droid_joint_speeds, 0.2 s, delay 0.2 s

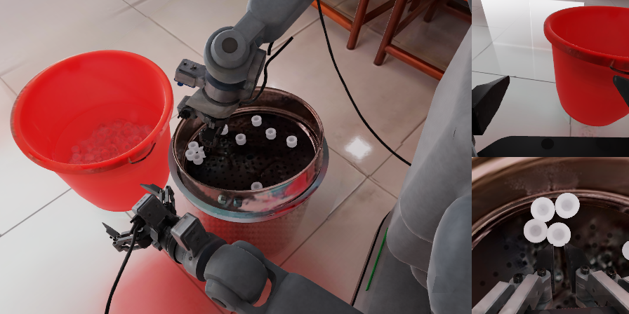R joints -154 -63 100 97 155 -21 58, 470 -29 300, 16 8 -98, 15 -99 -5, 12. L joints 78 -79 -31 -115 -11 25 6, 534 193 363, 94 -18 -29, -17 -98 4, 101. Camera 157 439 1078, 26 -51 -82, -89 -45 0

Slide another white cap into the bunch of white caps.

[0.03, 0.07, 0.01, 0.11, 0.01, -0.01, 0.01, 0.82, 0.00, 0.00, 0.00, 0.00, 0.00, 0.00, 0.00, 0.00]
